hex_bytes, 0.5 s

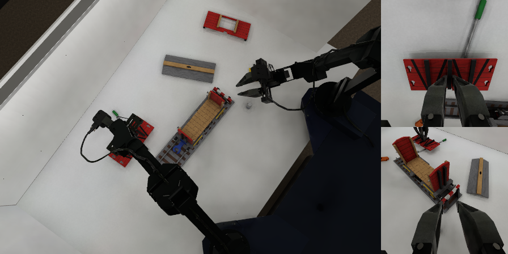R 174 1158 385, -79 60 -8, -9 1 100, 25. L -218 1236 217, 2 100 -1, 57 0 82, 8. Camera 1280, 0 98 21, 100 0 0

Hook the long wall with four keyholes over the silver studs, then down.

CB86C678E6C3B18A92C0E74BA884074C28087FBFFF
